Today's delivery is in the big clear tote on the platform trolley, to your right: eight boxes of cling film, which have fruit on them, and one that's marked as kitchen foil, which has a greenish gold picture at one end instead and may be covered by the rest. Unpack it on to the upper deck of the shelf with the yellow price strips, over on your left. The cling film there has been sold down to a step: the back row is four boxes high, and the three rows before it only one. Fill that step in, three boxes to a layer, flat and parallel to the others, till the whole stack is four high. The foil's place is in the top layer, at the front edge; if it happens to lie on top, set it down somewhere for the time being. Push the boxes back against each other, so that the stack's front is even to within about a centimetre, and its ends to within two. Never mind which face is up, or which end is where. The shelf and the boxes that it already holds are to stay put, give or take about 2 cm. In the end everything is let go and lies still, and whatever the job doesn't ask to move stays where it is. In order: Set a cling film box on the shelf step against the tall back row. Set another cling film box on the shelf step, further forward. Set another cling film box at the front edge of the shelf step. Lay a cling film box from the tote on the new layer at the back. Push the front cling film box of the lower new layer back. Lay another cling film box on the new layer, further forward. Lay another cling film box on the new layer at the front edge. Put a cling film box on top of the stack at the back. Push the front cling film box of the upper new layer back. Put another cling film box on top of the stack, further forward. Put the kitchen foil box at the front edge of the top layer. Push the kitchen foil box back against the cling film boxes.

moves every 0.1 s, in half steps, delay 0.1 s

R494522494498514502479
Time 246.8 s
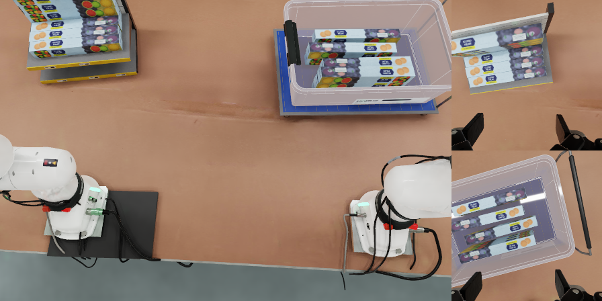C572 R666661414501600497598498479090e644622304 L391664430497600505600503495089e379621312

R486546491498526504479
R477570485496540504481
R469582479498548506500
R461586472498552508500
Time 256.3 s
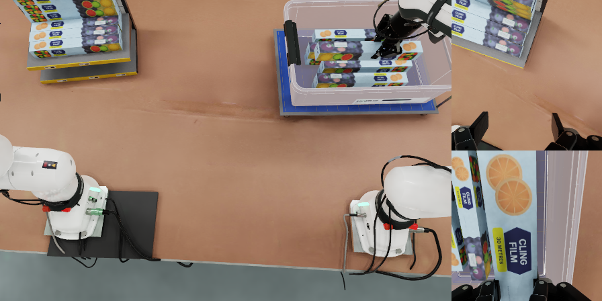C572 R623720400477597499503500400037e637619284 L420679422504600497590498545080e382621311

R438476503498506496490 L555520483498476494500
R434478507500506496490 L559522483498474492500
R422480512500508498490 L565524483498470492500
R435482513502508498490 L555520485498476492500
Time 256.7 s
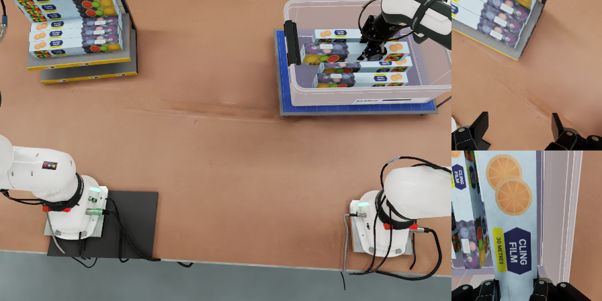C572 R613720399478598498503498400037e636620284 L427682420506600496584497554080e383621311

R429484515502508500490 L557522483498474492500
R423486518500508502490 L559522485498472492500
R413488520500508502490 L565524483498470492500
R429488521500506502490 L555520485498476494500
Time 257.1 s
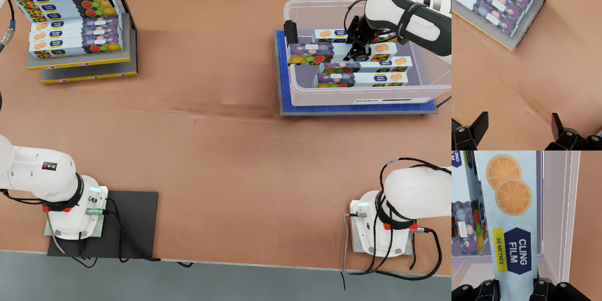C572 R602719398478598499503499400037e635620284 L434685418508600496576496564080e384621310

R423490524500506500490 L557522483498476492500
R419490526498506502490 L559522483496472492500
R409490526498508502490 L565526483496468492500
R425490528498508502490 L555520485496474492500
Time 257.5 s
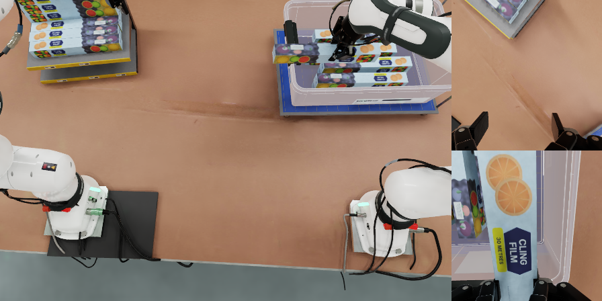C572 R589720398478598499502499400037e634620286 L443689415511599496566496575080e384621310

R421492528500508502490 L559522485496476492500
R417492528500506502490 L561522485496474492500
R407492526500506502490 L567526485496470492500
R423490524498506500490 L557520487498476492500
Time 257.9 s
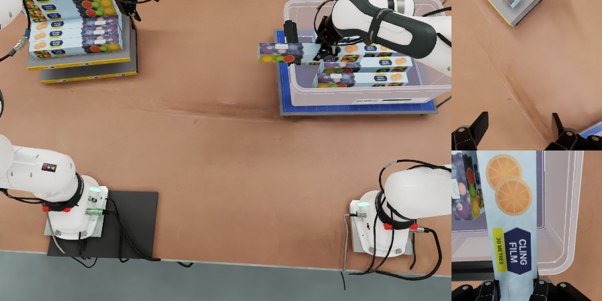C572 R579720398477597499501499400037e633620290 L450692413513599495558496582080e385621310

R421490526498506500490 L557522485498474492500
R421490528500506500490 L559522485496472492500
R413492532502506498490 L565524483496468492500
R429492529502506498490 L555520485496476492500
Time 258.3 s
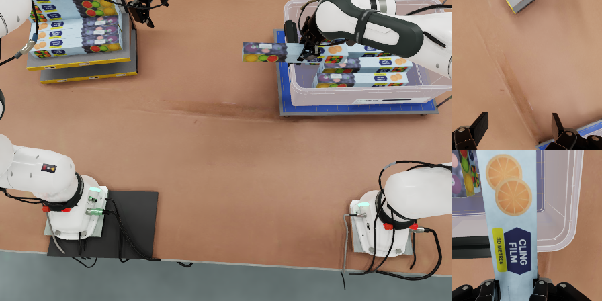C572 R564720398475597498501498400037e631621295 L458696411516599496545496589080e386621311

R425494530500506496490 L559522485496476492500
R423494532500506496490 L561522485496474492500
R414494534502506496490 L567524483496470492500
R428492533502506498490 L557520485496474492500
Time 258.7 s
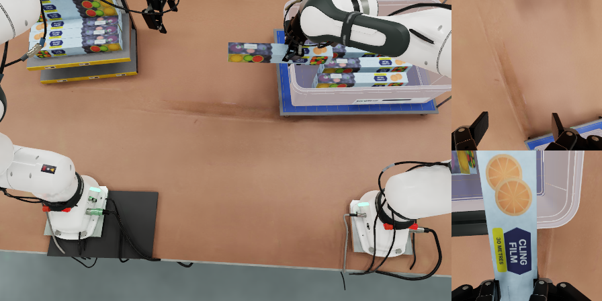C572 R553721398475597498500498400037e629622300 L466700409519598497533497594080e387622312

R421494532502506498490 L557522483496474492500
R420494534502506498490 L559522485496472492500
R410494534502506498490 L565526483494470490500
R426494534502506498490 L555520485496476492500
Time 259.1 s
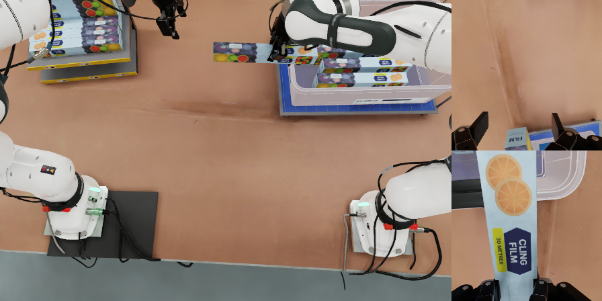C572 R541721398475597498499498400037e627624306 L474703407521598498520498598080e388622313

R422494534 L559526485496478492500
R418496536502506498490 L563530487496478492500
R408494534502506498490 L571536487496476492500
R406496535 L580548488496482494500
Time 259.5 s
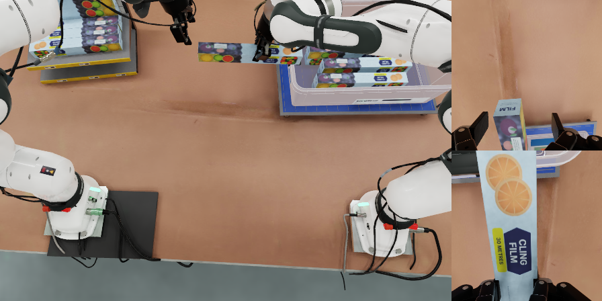C572 R529722399475597498499498400037e623626313 L482707405524597499509499600080e390622314

R414496534 L580552492498490496500
R428496533 L572552497
R454494534502504496490 L550538504
R468492534502506496490 L540528508
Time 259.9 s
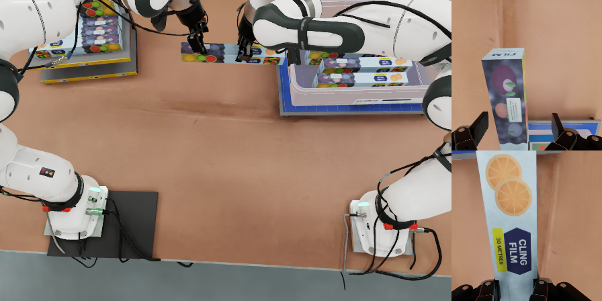C572 R517723399474597498499498400037e619630319 L491714403526596498504501600080e392624319

R479490531502506496490 L537520512
R485490529502506494490 L535516512
R487490527502506494490 L535514510
R489490527502506494490 L532512508
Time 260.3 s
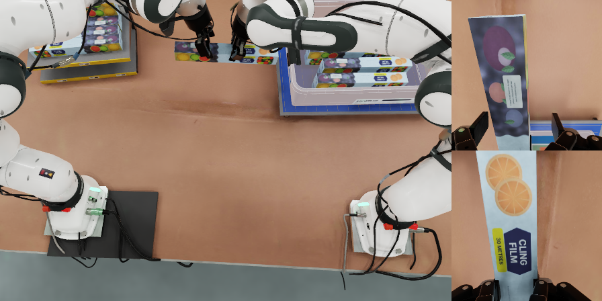C572 R512723400473596498499498400037e617632322 L496719402526596498504501600080e394626323

R493490526502506494490 L529510511
R499490526502506494490 L527508511
R503490526502506494490 L525508511
R507490526504506494490 L525508511
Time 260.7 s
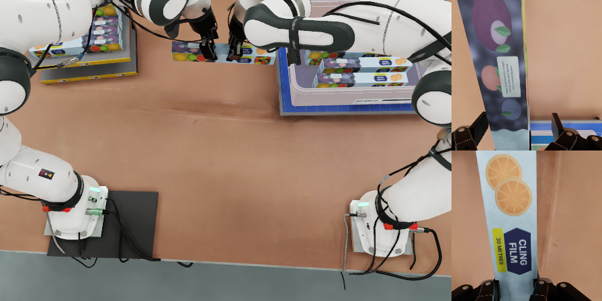C572 R510723400473596498499498400037e616633323 L499722402526596498504501600080e395627325

R507490526504506494490 L522506509
R507490526504506494490 L518504509
R505490522502504494490 L514500509
R501494516 L512498509
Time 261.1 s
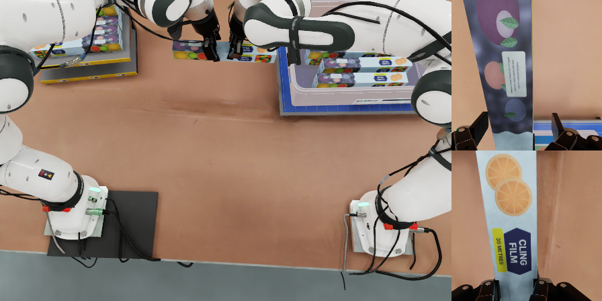C572 R511722401475597499498499400037e616634323 L501723402526596497504502600080e396627326

R498498510 L510496510
R498502504 L510496510
L510496508
L506498506
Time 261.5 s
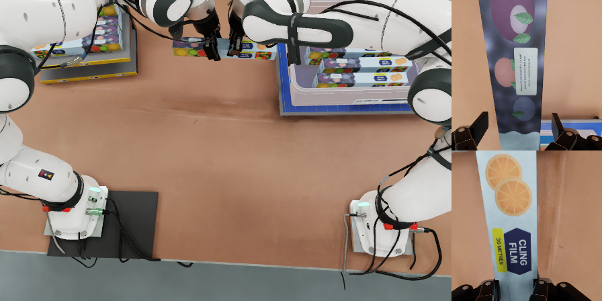C572 R510722403476597500497499400037e615634324 L501723403526597498504501600080e396628327

L504500504
R502498498
R502498498
R502498498
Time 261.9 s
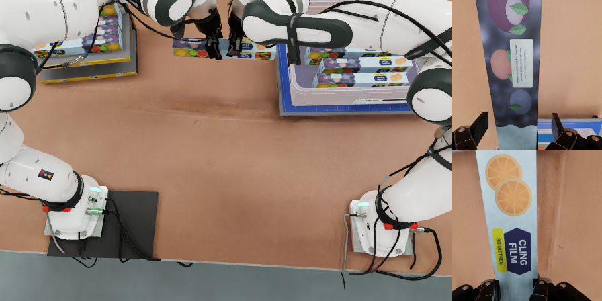C572 R510722403476597499497499400037e615635325 L502723404526597499503500600080e397628328

R502498498
R502498498
R502498498
R502498498
R502498498
R502498498
R504498498
R504498498
R504498498
R504498498
R504498498
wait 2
R504502498
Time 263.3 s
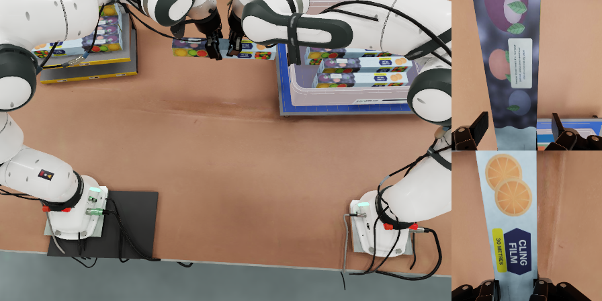C572 R510722403476597500497499400037e615635324 L502723404526597499503500600080e397628328

R504502498
hold
hold
hold
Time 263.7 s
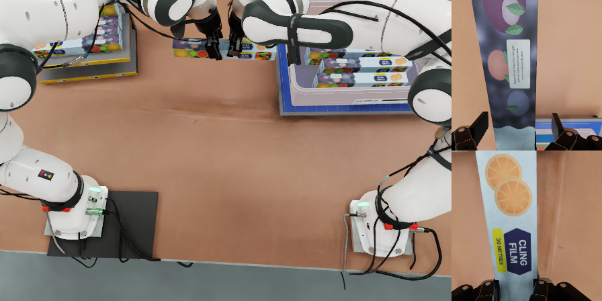C572 R510722403476597500497499400037e615634324 L502723404526597499503500600080e397628328

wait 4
L494496494
L490492490
L490492490
L490496490
L490500490
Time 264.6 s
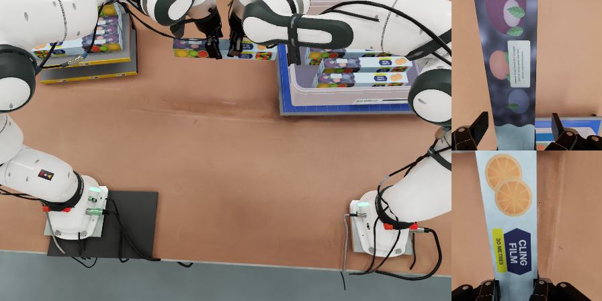C572 R511722403476597500497499400037e615634324 L502722404526597500503499600080e397628327

L490504490
L492504492498500500460
L494502494498500500460
L496498498498500500460
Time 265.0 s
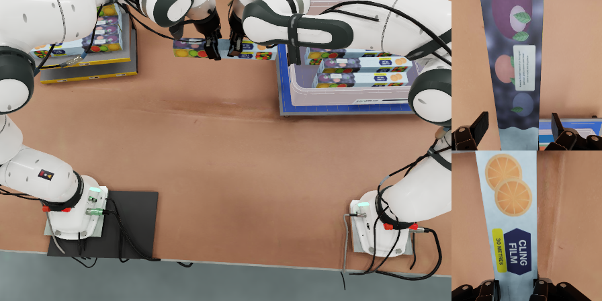C572 R511722403476597500497499400037e615634324 L501722403525597500504499600072e396627326

L498498500498500498460
L500498500498500498460
L502498498498500498460
L502500498498500498463
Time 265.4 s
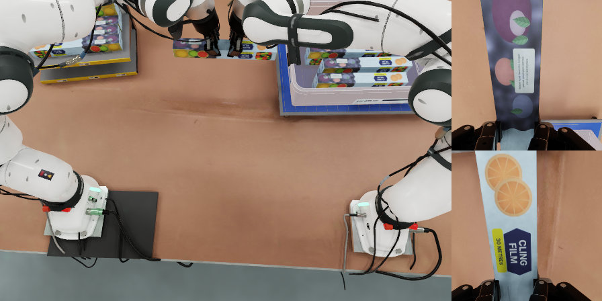C572 R511722403476597500497499400037e615634324 L501722403525597500503499600037e396627326

L502500498498500498463
L502500498498500498463
hold
hold
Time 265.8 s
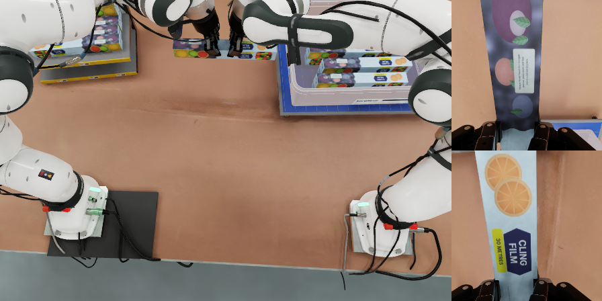C572 R511722403476597500497499400037e615634324 L501722403526597499503500600037e396627326

hold
hold
R498500502500500502540
R498500502500500502540
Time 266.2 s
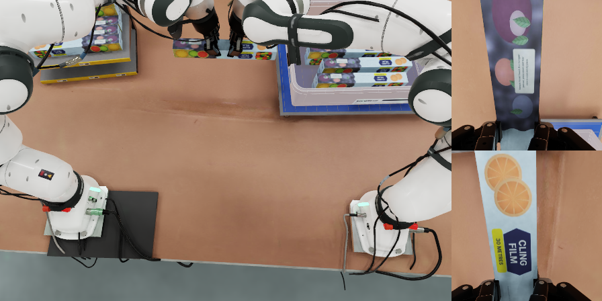C572 R511722403476597500497499400037e615634324 L501722403526597499503500600037e396627326

R498500502500500502540
R500502500498500500532
R498504494498500500519 L504496502
R496504492498498500507 L504494504
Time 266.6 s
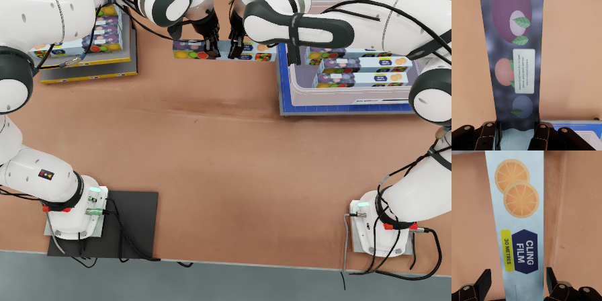C572 R511721404476597500496500400075e616634324 L501722402526597498503501600037e396627326

R496504492 L504494504
R496504492 L504494504
R496504494 L504496504
R498504496 L502496504
